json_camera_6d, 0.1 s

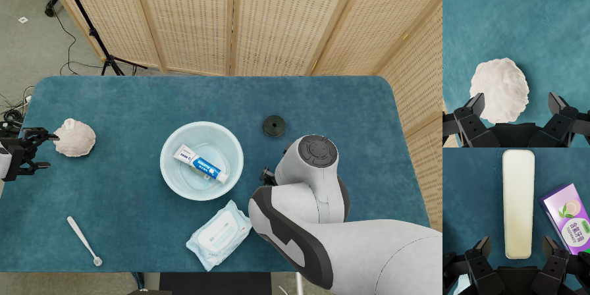R 172 126 769, 0 37 93, 87 46 -18, 70. L -530 12 816, 38 1 93, -41 90 16, 85. Camera 856, 0 -36 -93
{"right": {"position": [0.172, 0.126, 0.769], "rotation": [0.493, -0.809, 0.320, 0.870, 0.458, -0.182], "gripper": 0.070}, "left": {"position": [-0.530, 0.012, 0.816], "rotation": [0.828, 0.445, -0.342, -0.414, 0.896, 0.162], "gripper": 0.085}}

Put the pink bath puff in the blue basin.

{"right": {"position": [0.172, 0.126, 0.770], "rotation": [0.493, -0.809, 0.320, 0.870, 0.458, -0.181], "gripper": 0.070}, "left": {"position": [-0.540, 0.000, 0.824], "rotation": [0.805, 0.467, -0.365, -0.407, 0.883, 0.233], "gripper": 0.085}}
